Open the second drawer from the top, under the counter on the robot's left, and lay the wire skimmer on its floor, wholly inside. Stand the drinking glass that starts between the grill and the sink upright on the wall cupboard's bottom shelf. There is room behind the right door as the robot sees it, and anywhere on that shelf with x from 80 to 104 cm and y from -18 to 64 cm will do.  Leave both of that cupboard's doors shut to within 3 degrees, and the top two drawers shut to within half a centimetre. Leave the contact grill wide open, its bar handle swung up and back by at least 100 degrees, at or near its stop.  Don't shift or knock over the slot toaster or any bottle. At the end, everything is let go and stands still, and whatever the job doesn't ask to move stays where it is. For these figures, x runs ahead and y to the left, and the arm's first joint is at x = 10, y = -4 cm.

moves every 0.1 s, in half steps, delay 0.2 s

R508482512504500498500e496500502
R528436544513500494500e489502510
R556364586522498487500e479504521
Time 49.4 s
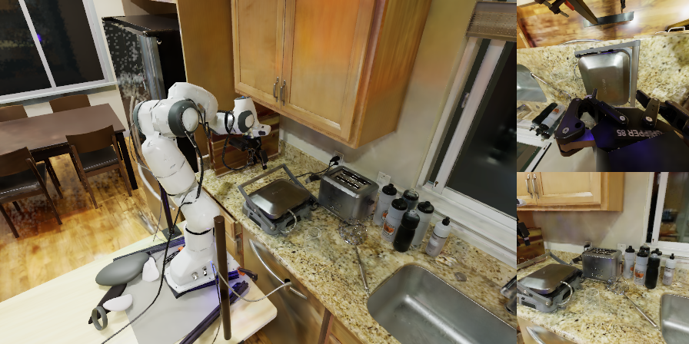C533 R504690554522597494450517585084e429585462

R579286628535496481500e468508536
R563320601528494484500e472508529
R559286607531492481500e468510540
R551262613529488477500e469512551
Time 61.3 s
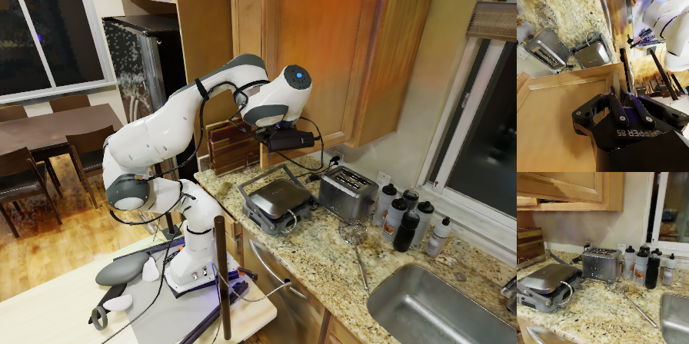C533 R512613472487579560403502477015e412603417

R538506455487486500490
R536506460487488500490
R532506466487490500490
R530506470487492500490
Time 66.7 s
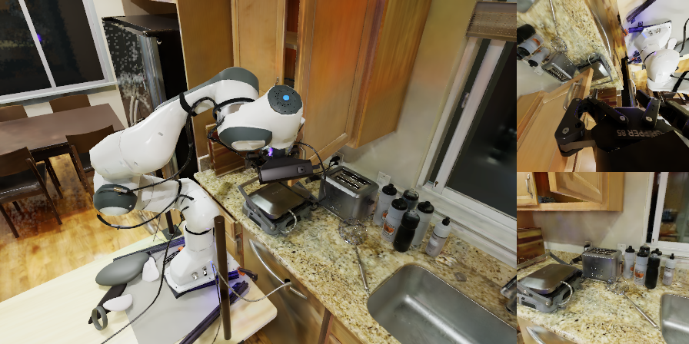C533 R507618439497582557401507485084e403608418

R425538533483538493500
R433538555479538494500
R445536569477536498500
R455534576478536500500
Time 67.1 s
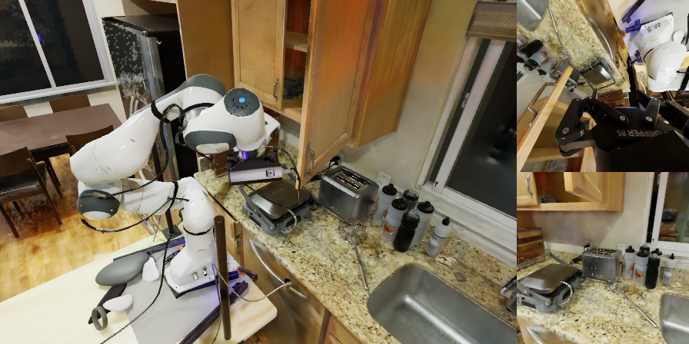C533 R496621441508584554400510500084e388617424

R462530581480534501500
R474524560487528500500
R474522560487528500500
R471520563487528500500
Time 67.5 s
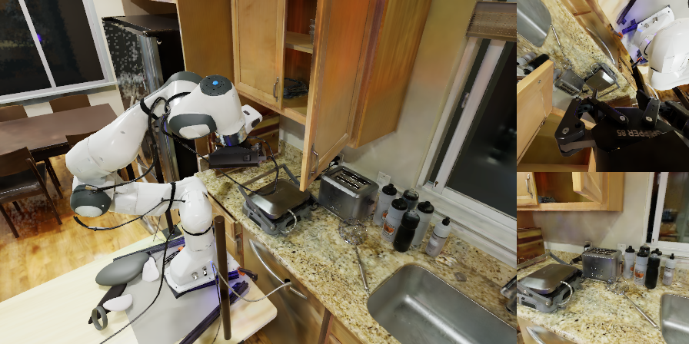C533 R488625455517590540402512514084e377625435

R467520574485530501500
R473518558487526500500
R475520557487528500500
R474520560487530500500
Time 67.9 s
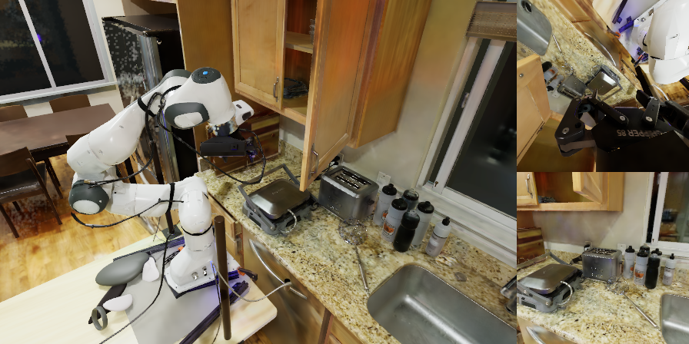C533 R484627464520592533403513522084e372629441

R471520572485532501500
R476516556487526500500
R492524555491526500500
R504532558496528500500
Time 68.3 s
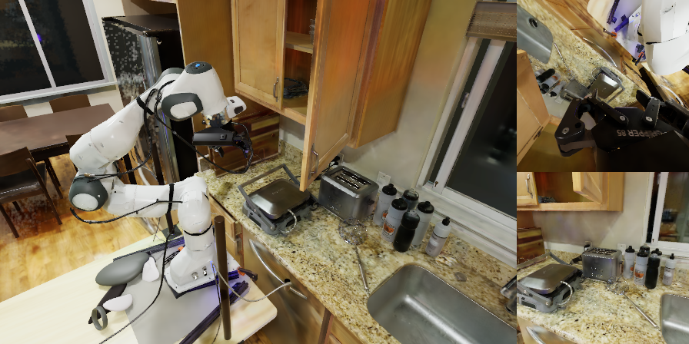C533 R479629477524594523407515533084e368633448

R514540569498530501500
R514534551498526501500
R530540543504524500500
R546544540509522500500
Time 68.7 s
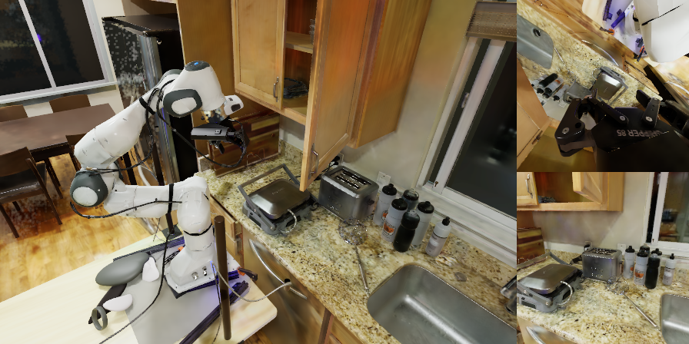C533 R479633487526595518411516542084e367636453

R559552542513522498500
R549544532509518500500
R550546533509518500500
R554546538512520501500
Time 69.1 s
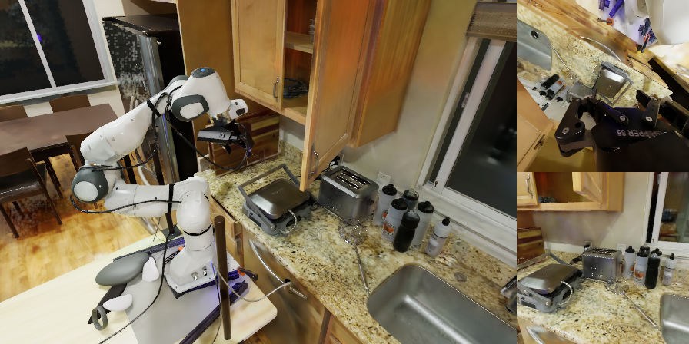C533 R486639495529593521415515550084e366636457

R561552543513520500500e507482523
R553544532510518502500e509480518
R556546533510518502500
R558546541513518503500
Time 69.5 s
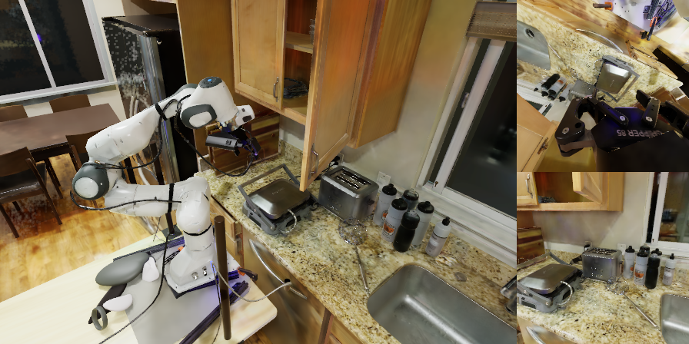C533 R492645500532592525418513556084e366636459

R564552549513518503500
R553544536509514505500
R555546535509516505500
R560548540511516504500
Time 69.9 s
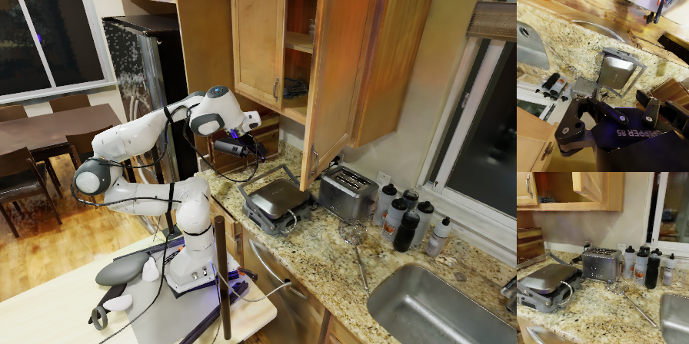C533 R499651507535589528423510563084e367634461

R568554547513518505500
R555546535509514505500
R558548536509516505500
R562548541509516505500
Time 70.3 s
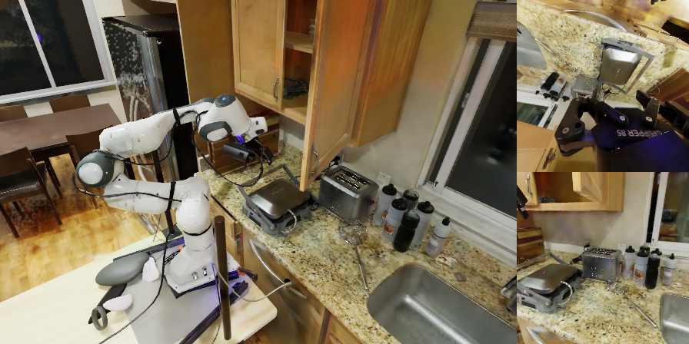C533 R506657514538587532427506568084e369630463

R569554549512518505500
R556548537509514505500
R559550538510514506500
R561552543512514505500
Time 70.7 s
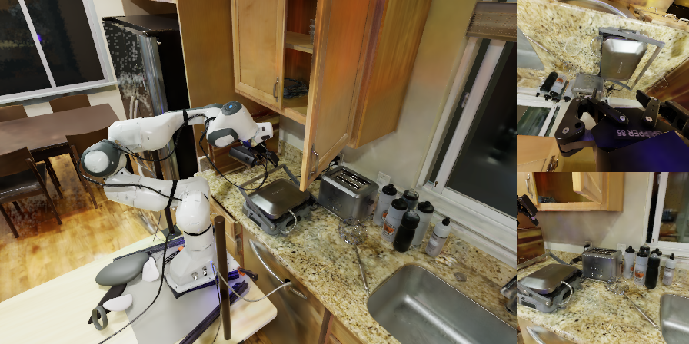C533 R515664521541584535432502574084e373623466

R568558551512516505500
R556552542507514505500e565432546
R560554544510514506500e576428550
R565550551512514505500
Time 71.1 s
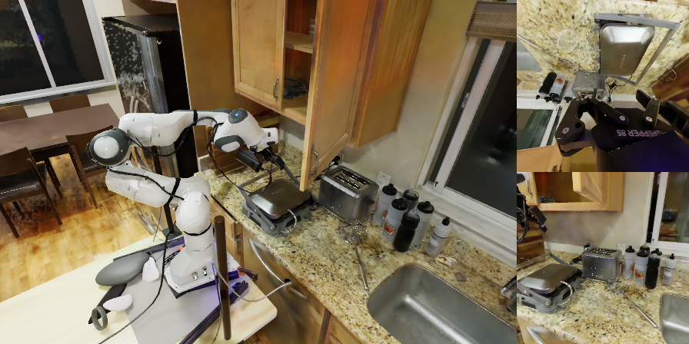C533 R521670526544582538437498578084e379616469

R572552560513514505500
R561544552509508505500
R564554540509510505500
R570562528510512502500
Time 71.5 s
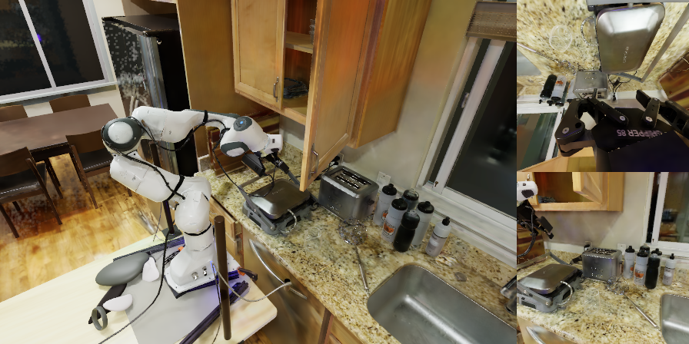C533 R528676532548579538444494583084e387608475

R574574519511514499500
R566578494506512499500
R557578470503512501500
R550572453500510500500
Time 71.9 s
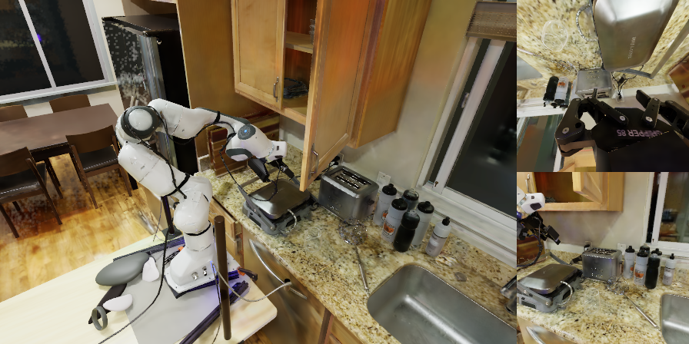C533 R536684534553576538451491587084e399600479

R540554463498506501500
R537550462497506499500
R537550457496508497500
R537554448497508495500
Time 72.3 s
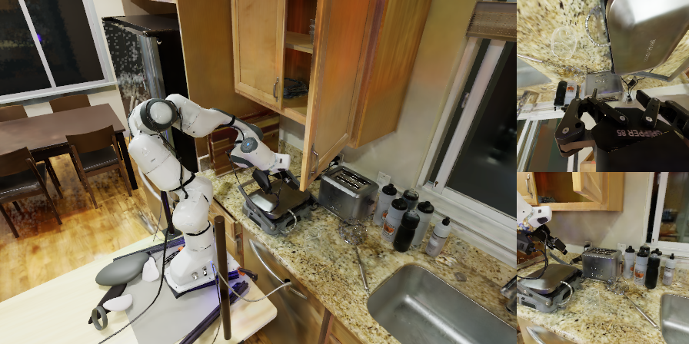C533 R541694525556575534458491590084e411594481

R534544461496506497500
R537542457498506496500
R539542456497506495500
R540548449499508494500
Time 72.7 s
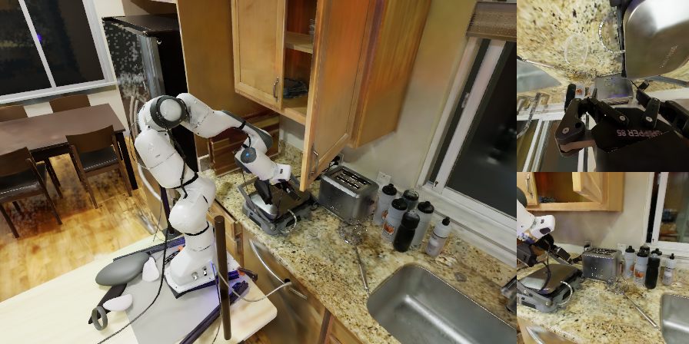C533 R544702516560575529464494593084e418593486

R535538463499504494500
R541534460501504493500
R541532456500506491500
R542536450499506489500
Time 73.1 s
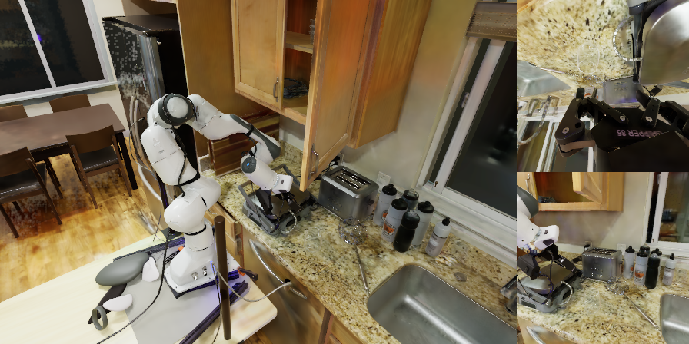C533 R546710507562575523470496595084e422595494

R538530459497504490500
R534526461497502490500
R531524467497502490500
R528522471498502492500
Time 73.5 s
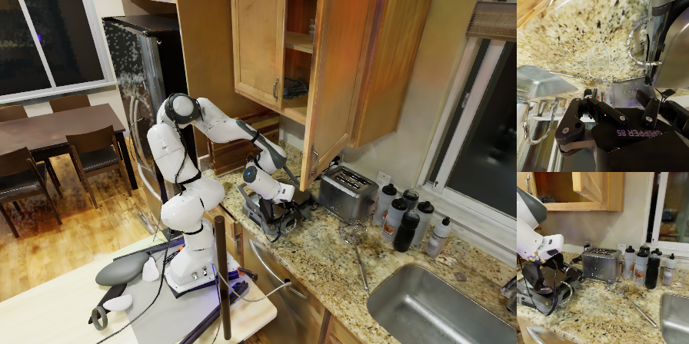C533 R550716497566573518476497597084e426599503

R526518476498500492500e521528543
R524514481498498492500
R523512489499498494500
R522510491499498494500
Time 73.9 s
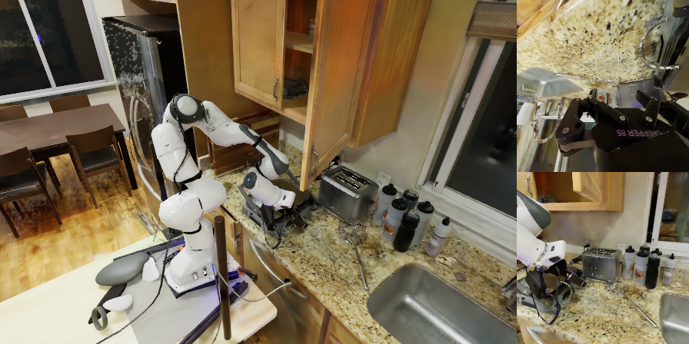C533 R552720492567572515479499598084e429602508

R522508494501496493500
R522508496501496493500
R522508496502496495500
R520506499500496496500
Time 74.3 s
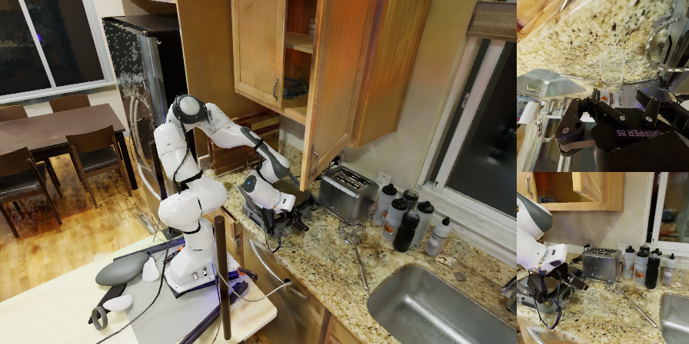C533 R552722489569571513481500598084e430604511

R520502504500496496500e508516521
R518500509500494496500e506514517
R517498512502494495500
R517498512503494496500
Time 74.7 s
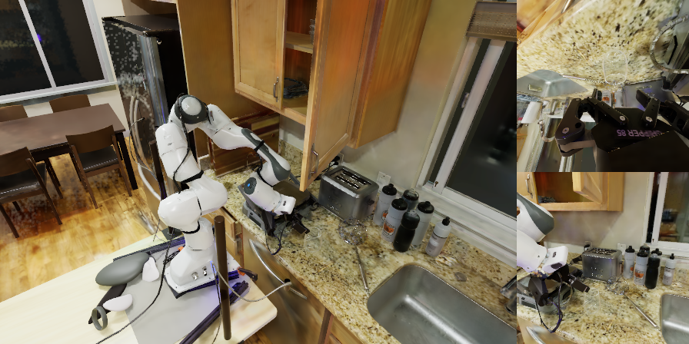C533 R553723487569571512482500598084e431605513

R517498512503494496500
R515498508
R512498505
R509498505
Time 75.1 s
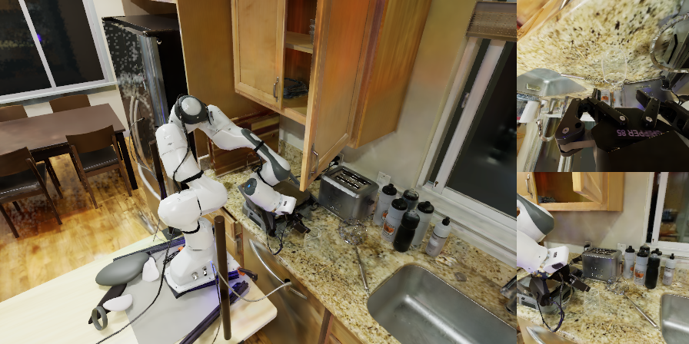C533 R554723488570570514481500598084e431606514

R504498505
R503498505
hold
hold
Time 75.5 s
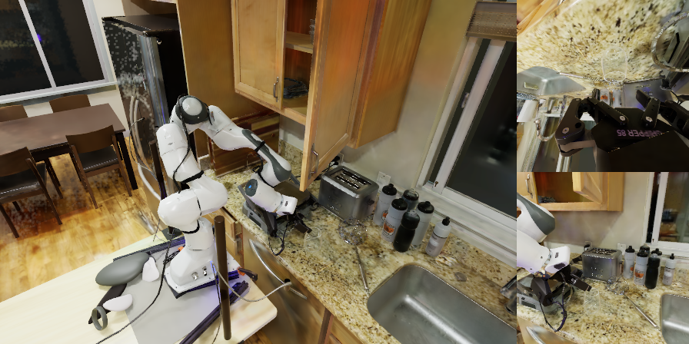C533 R555723489570570515480500598084e432607515

hold
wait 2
R515526504
R531550509
R532548506
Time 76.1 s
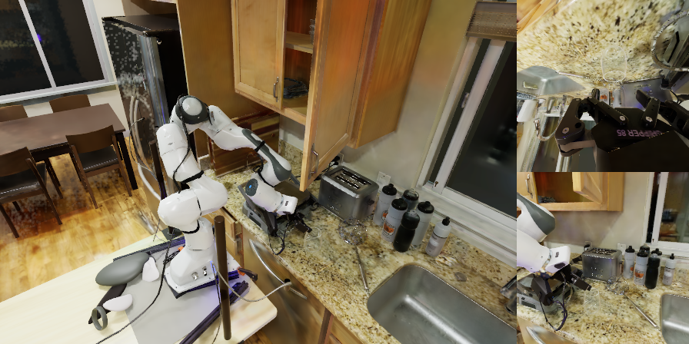C533 R555723489570570515479500598084e433607515

R542550504e545562560
R545548505e535572563
R542548508
R538546506
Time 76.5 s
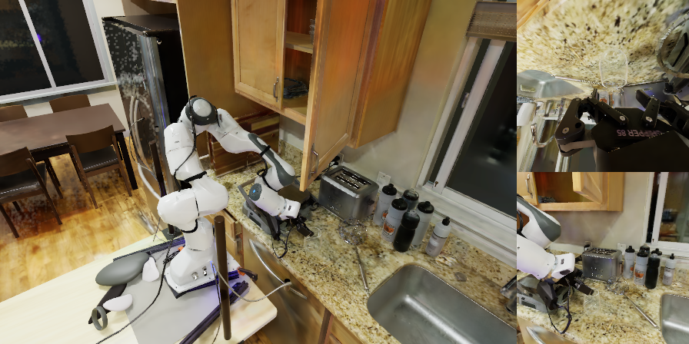C533 R560731491569570516479499598084e440612521

R533540504
R529532504e504572549
R524524504e497568544
R521520503
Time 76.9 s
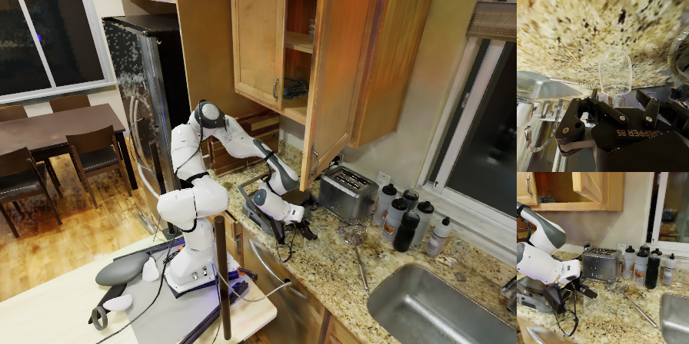C533 R563737492570570515478500598084e444619526

R519518502
R519518502
R519516502e496552529
R517514503e494550525
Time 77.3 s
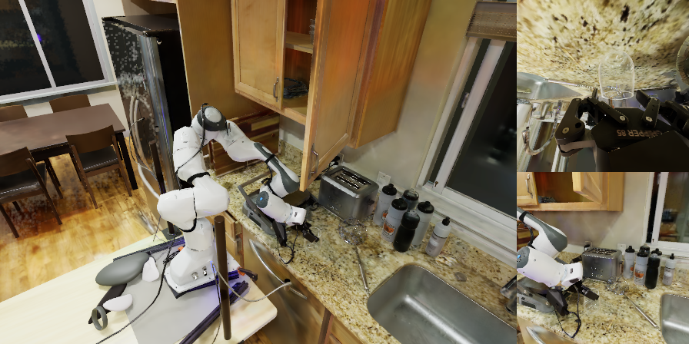C533 R566740492570570515478501598084e445625530

R514510502
R510506502
R508502503
R506500504
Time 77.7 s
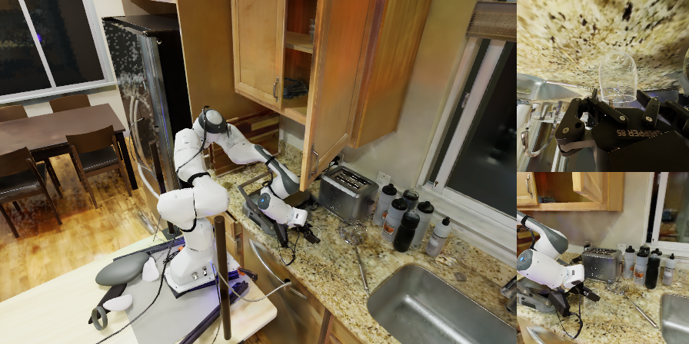C533 R567742492570570515478501598084e445629533

R506498504
R504498505
R504498503
hold
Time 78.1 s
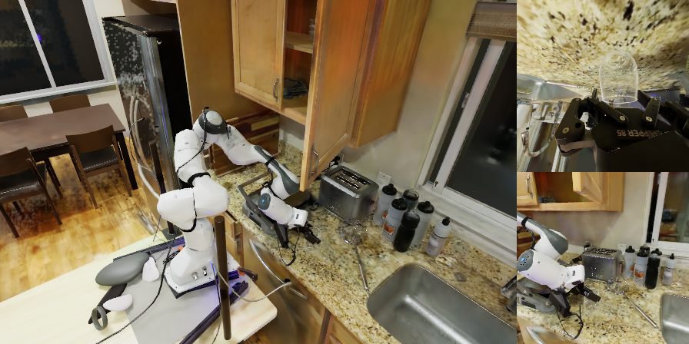C533 R567743492570570514479501598084e445631533

hold
hold
hold
hold
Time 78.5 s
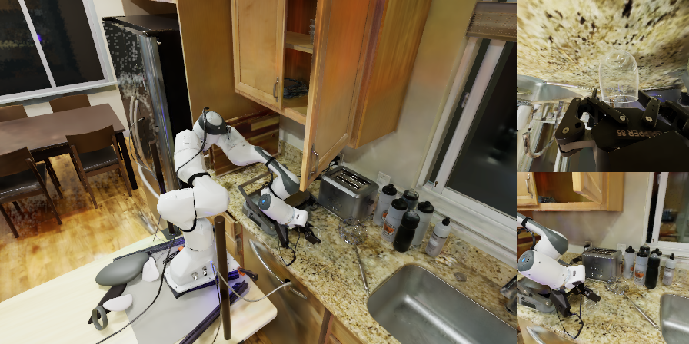C533 R568743492570570515480500598084e445632534

hold
hold
R497498504500500500460
R496498502500500500460
R498498501500500500460
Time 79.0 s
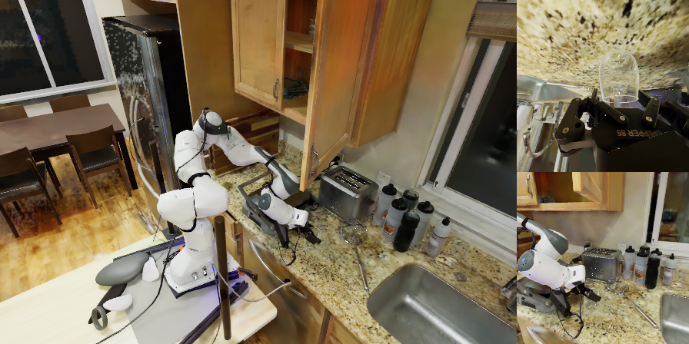C533 R568743492570570515480500598082e445632534

R499498498500500500460
R498498496500500500460
R498498496500500500460
hold
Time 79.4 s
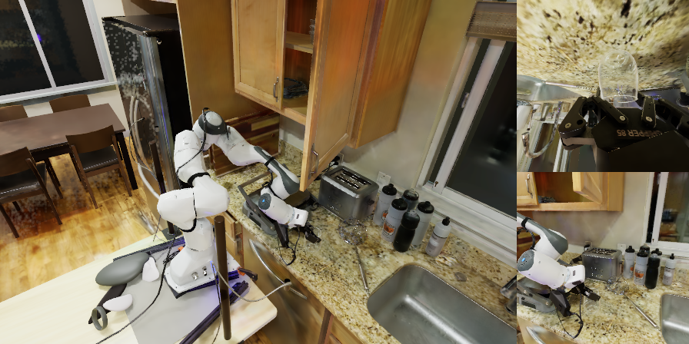C533 R568743493570570515480500598070e444632534

hold
hold
hold
hold
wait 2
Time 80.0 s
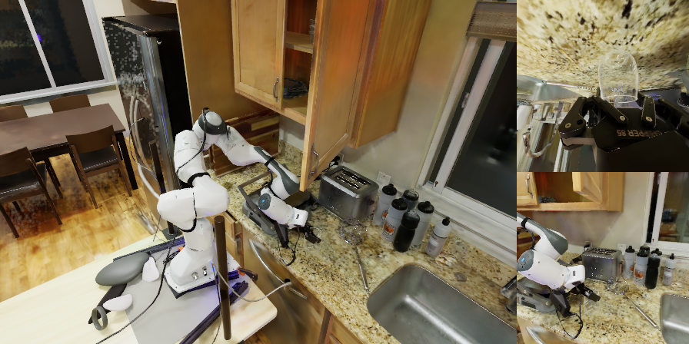C533 R568742492570570515480500598070e444632534

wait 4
R501452502
R501404502
R496368529500498500490
R484358554503496501490e425386425
R473374589504490505490e424388417
R467394610504488505490
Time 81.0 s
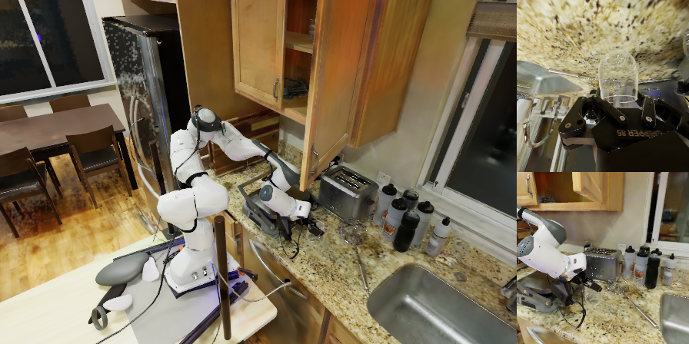C533 R570729494571569515477502597070e438627531

R467406619503486505490
R472410621502486504490
R482404622501484502490
R489400623503484501490
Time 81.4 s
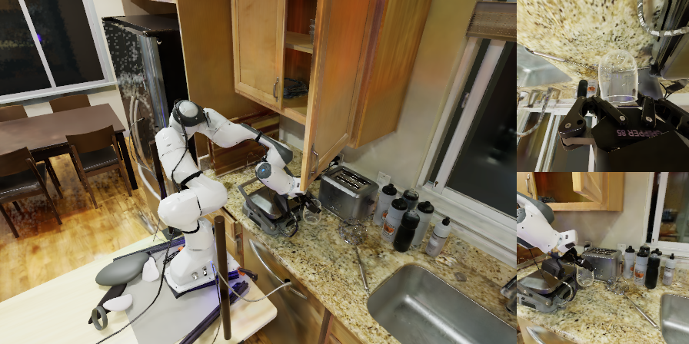C533 R565709512568570522468501595070e425613519

R493398622503484501490
R494398623503486501490
R497392615505486502490e508440420
R499384612505484502490e496458437
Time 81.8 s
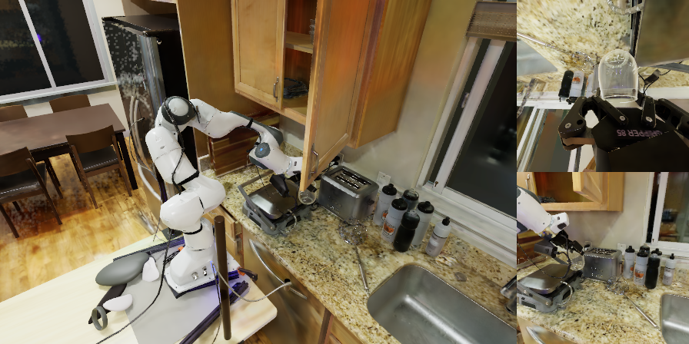C533 R562696529566570527460502592070e419606510

R507366577504484500490
R510352548504484498490
R513342522504486498490
R514334506504486498490
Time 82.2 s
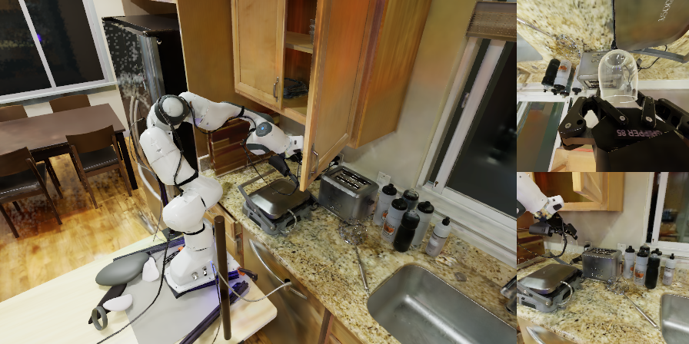C533 R560677545561571535450501587070e415600500

R514328502501486497490
R512326501500486496490
R513326505500490496490
R515328508500494496490e505496496
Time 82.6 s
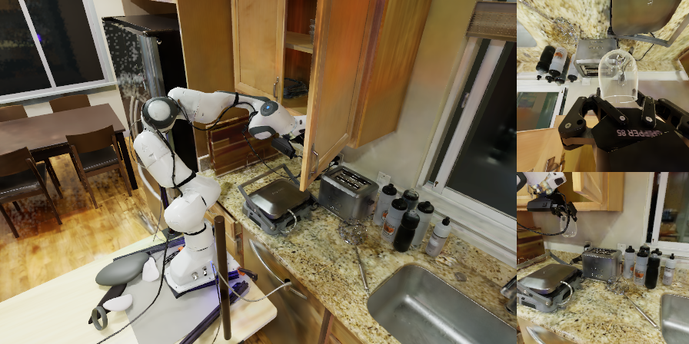C533 R561656545558571540444499583070e411600496

R517330512501504497490e513496505
R523330515501512497490
R537336524499518498490
R551342531499522498490
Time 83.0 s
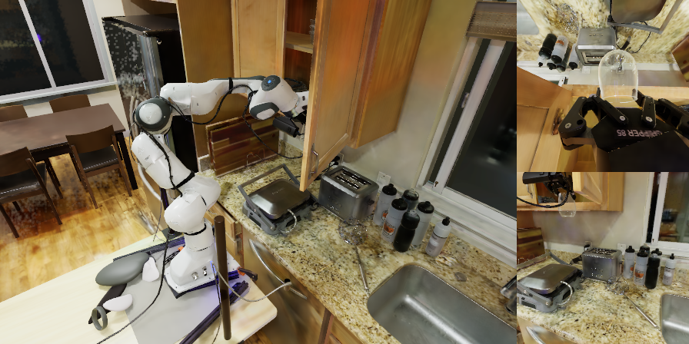C533 R561629546558570541443499582070e410600496

R570388543499524498490
R587432555499522498490
R589468559500518500490
R595486562500516500490
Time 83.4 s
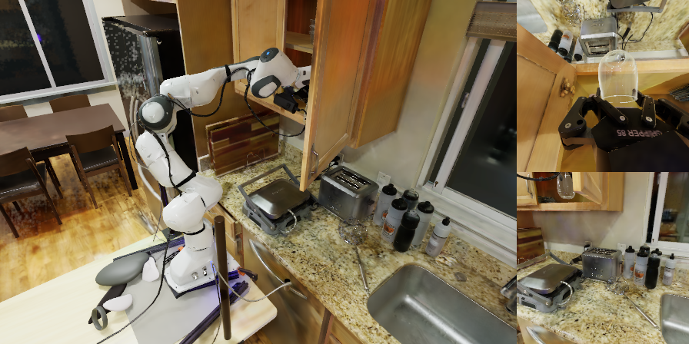C533 R565612550563570535452500588070e414601499

R598488563502516499490
R594484561504514498490
R596482564503514496490e604498527
R594478563505512496490e603502523
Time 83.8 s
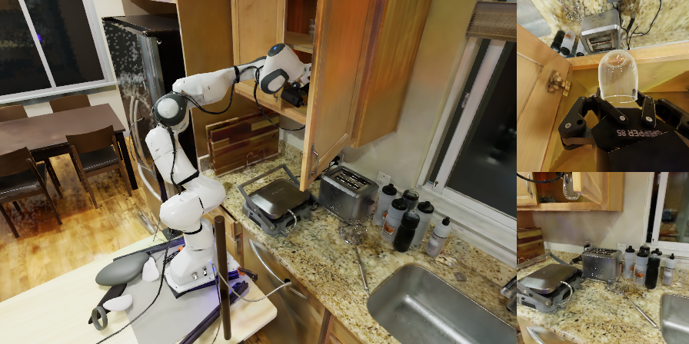C533 R574613559565571527461501592070e424602507

R590476561506510495490
R574470546506506495490
R565472537506506495490
R556474533506504495490
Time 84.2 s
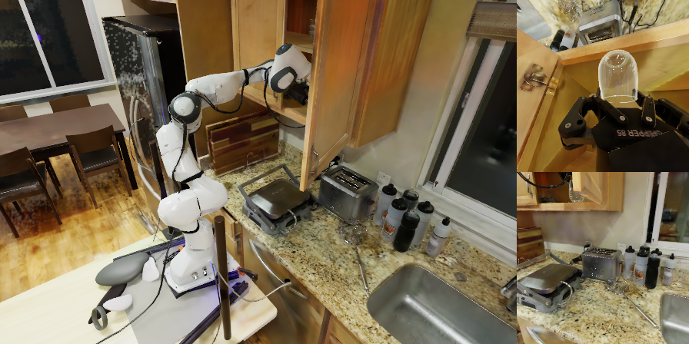C533 R584615567566572521468502595070e434604512

R551478531505504496490
R548480525505504496490
R545480520503504496490
R541480515
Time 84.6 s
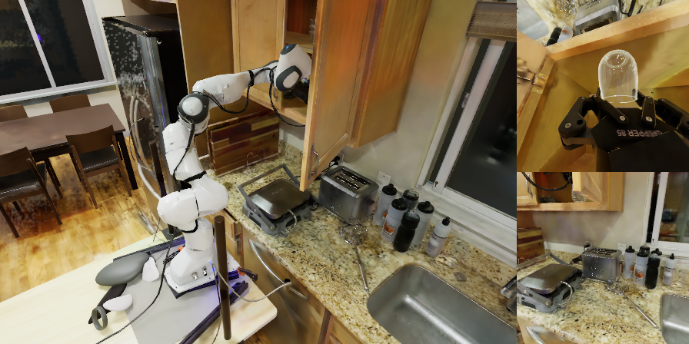C533 R589616572567571520471501596070e440606514

R534486510
R530492507
R527498505
R524500504
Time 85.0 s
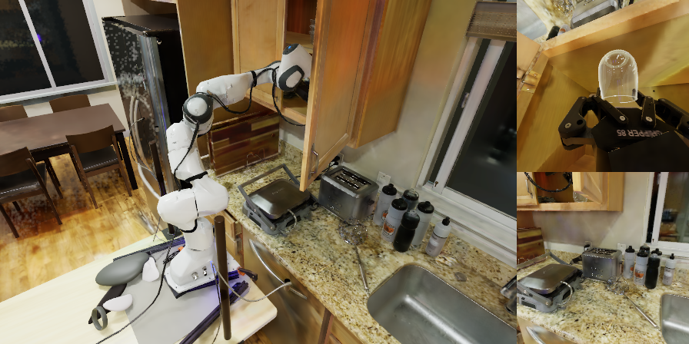C533 R592616574568571519473500596070e443607516

R523500502
R523500502
R523500502
R523500502
R523500502
R523500502
R519500502
R514500502
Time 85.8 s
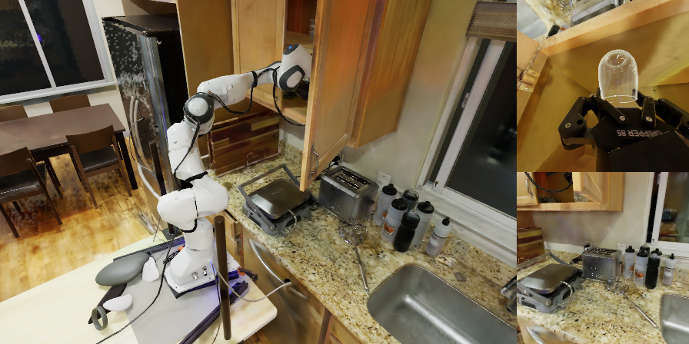C533 R593616574568571519473500596070e444607516

R510500502
R505500502
hold
hold
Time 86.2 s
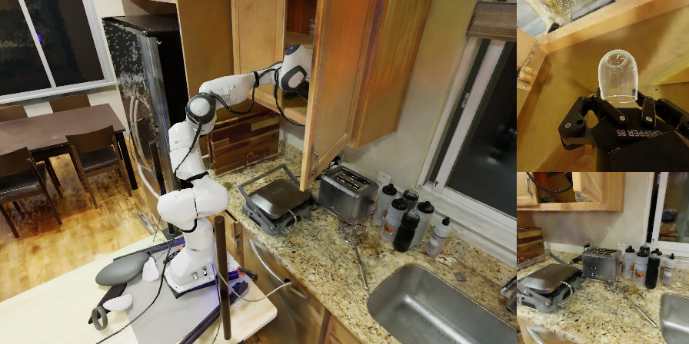C533 R595616574569570519473500596070e446607516

hold
R501500502502500499514
R501500502502500499514
R500500500500500500514
R500496500500500500508
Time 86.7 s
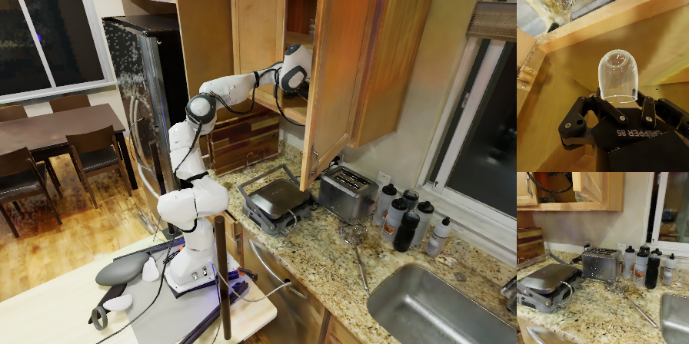C533 R595616574569570519473500596073e446607516

R497492499
R497490499
R497490499
R497490499
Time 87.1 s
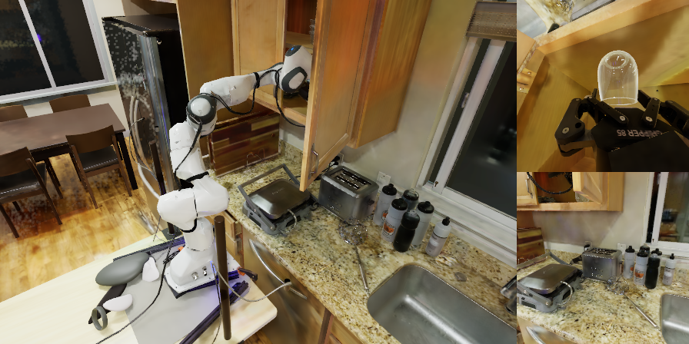C533 R595617574569570519473500596084e446608517

R497492499
R497494499
hold
R471494494
R445488487
